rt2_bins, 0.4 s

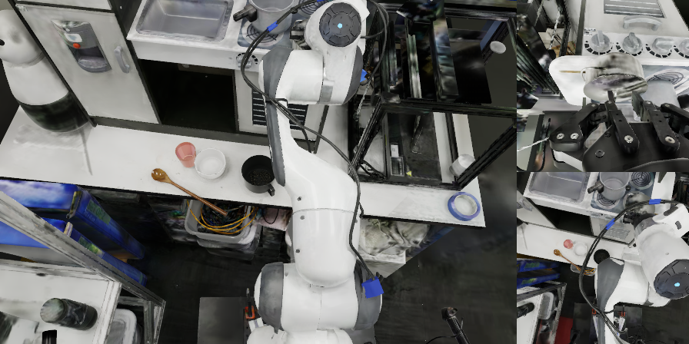R 687 -47 607, 69 -3 -72, 8 100 3, 31. Camera -42 100 1296, 46 0 -89, -1 -100 0

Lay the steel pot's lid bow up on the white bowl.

0 129 128 128 129 127 129 162
